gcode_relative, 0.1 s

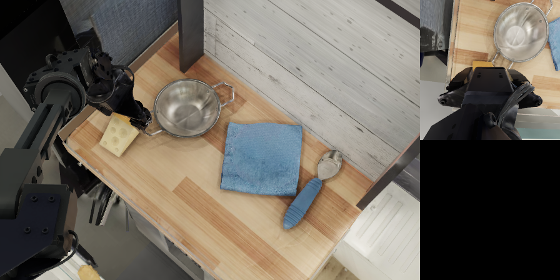R 258 175 59, 17 -11 -98, 19 -97 14, 54. Camera 96 -122 764, 28 25 -93, 66 -75 0

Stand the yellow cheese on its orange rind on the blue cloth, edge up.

G91 G1 X-2.2 Y0.4 Z0.0 A0.4 B-0.2 C0.1 S54.9
